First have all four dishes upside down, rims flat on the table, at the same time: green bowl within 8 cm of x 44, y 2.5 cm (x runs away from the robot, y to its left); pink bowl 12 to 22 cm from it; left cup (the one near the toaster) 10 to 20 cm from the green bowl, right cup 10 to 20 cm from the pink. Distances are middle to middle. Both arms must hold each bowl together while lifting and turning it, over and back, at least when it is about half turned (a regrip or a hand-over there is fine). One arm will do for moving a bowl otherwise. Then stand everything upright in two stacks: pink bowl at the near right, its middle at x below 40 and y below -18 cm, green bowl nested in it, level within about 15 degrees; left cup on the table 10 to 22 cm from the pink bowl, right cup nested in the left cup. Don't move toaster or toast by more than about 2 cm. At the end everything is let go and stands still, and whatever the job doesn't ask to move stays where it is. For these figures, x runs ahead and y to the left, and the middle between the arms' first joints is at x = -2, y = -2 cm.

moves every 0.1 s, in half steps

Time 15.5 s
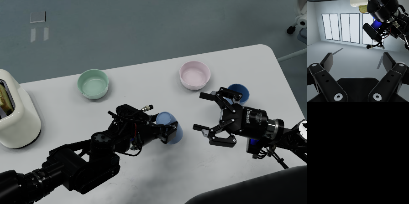C562 R526658324403500525525500597088e629640264 L516701336561557554576474441065e434635265

L542516513519538551490
Re502486509 L534524513518534548490
Re503484511 L521534508511520528490
L512538503504508507490
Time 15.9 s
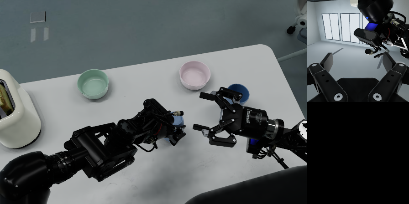C562 R526658324403500526526500597088e630639265 L521706338555567549567500425065e444631271

L502538501
L501530498
L502514499
L501506498
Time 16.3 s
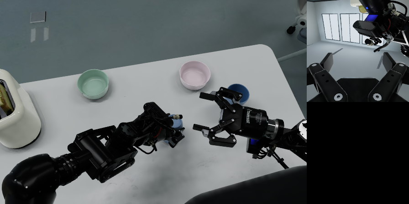C562 R526658324403500525525500597088e630638266 L521711338555568549567500425065e446634271

Le499510496
hold
hold
hold
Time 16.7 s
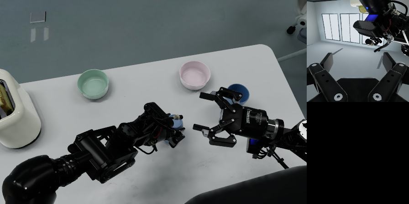C562 R526658324403500525525500597088e630638266 L521711338555567549566500425065e446635271

hold
L501502498500500500523
L499500498499500502523
L489484489499500502520
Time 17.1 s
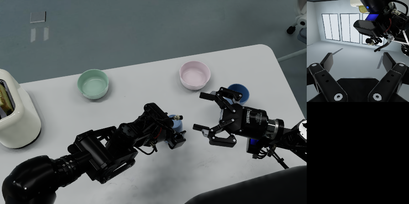C562 R526658324403500525525500597088e630638266 L521711337555568549566500425085e444634270

L479468480500500500505
L462436471501498498500
L452416464499496496500
L449432482491478479500
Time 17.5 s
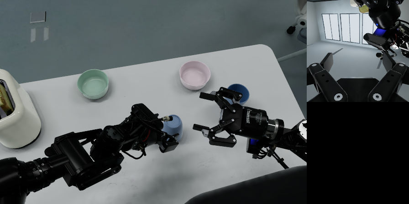C562 R526658324403500525525500597088e630638266 L513699331555567549569496428087e433628267

L448460502481458462500
L442490515478450457500
L439502519478448459500
L434510522479448461500
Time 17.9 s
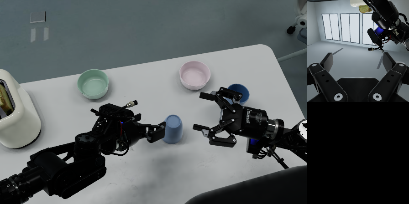C562 R526658324403500525525500597088e630638266 L501696335555559560584463459087e424632258

L431512527482448460500
L428518530481446462500
L423520531481444464500
L423520531485446465500
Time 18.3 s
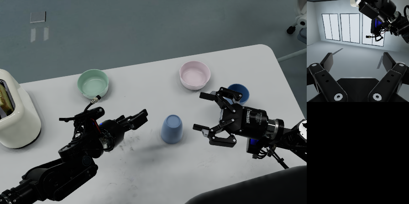C562 R526658324403500525525500597088e630638266 L487698341545553572578437498087e421639252

L421524532487446465500
L421526532486444467500
L423526533484442467500
L427524532486444467500
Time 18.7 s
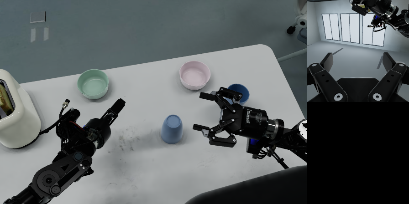C562 R526658324403500525525500597088e630638266 L471702348526552582553422532087e422646248

L425524532488444468500
L426526530490442468500
L426526530490442468500
L439524525489450470500
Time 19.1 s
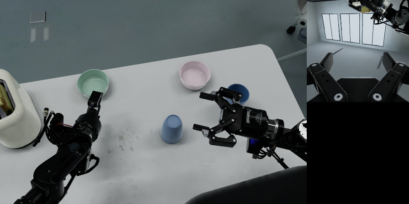C562 R526658324403500525525500597088e630638266 L455707354504554584516417553087e427652248

L446518523492456475500
L465512515494470484500
L477510510497480489500
L490504506499490496500e514510502
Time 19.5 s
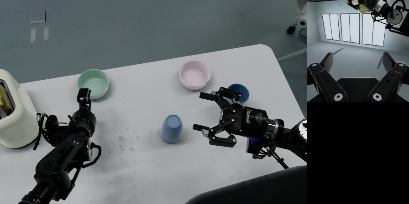C562 R526658324403500525525500597088e630638266 L448709357494557582496418557087e431655249

L497500503
hold
hold
hold
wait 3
